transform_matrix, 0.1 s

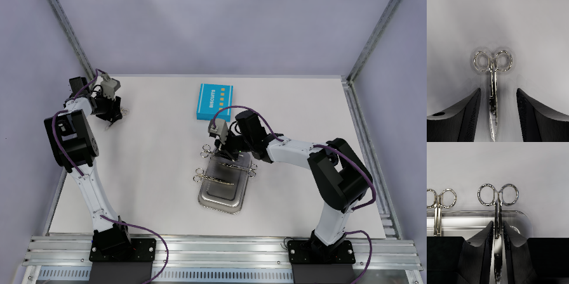R 320 16 85, 23 79 -56, 97 -26 3, 11. L 527 429 35, 63 -32 -71, -46 -89 -1, 43. Camera -180 18 965, 52 1 -85, 1 -100 -1
right matrix: 0.122 0.965 0.231 0.320 0.548 -0.259 0.795 0.016 0.827 0.029 -0.561 0.085; gripper: 0.011
left matrix: 0.630 -0.458 0.627 0.527 -0.330 -0.889 -0.318 0.429 0.703 -0.006 -0.711 0.035; gripper: 0.043

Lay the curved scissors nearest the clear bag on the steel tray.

right gripper: 0.000
left matrix: 0.644 -0.451 0.619 0.528 -0.318 -0.893 -0.319 0.433 0.696 0.009 -0.718 0.013
